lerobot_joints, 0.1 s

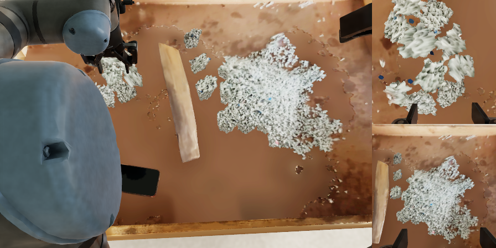R joints -71 -54 -112 -77 81 15, 380 -307 433, 49 0 -87, 1 -100 1, 88. L joints -87 -110 -102 -59 90 4, 582 143 109, 0 1 -100, -4 -100 -1, 68. Camera 67 6 767, 46 -6 -89, -7 -100 3
{"right_j1.pos": -71.2, "right_j2.pos": -53.8, "right_j3.pos": -111.8, "right_j4.pos": -76.6, "right_j5.pos": 81.0, "right_j6.pos": 15.1, "right_grip.pos": 100, "left_j1.pos": -87.4, "left_j2.pos": -109.5, "left_j3.pos": -101.7, "left_j4.pos": -59.1, "left_j5.pos": 90.3, "left_j6.pos": 4.4, "left_grip.pos": 78}

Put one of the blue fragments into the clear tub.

{"right_j1.pos": -71.2, "right_j2.pos": -53.8, "right_j3.pos": -111.8, "right_j4.pos": -76.6, "right_j5.pos": 81.0, "right_j6.pos": 15.1, "right_grip.pos": 100, "left_j1.pos": -77.9, "left_j2.pos": -108.7, "left_j3.pos": -102.8, "left_j4.pos": -58.8, "left_j5.pos": 90.2, "left_j6.pos": -10.8, "left_grip.pos": 77}
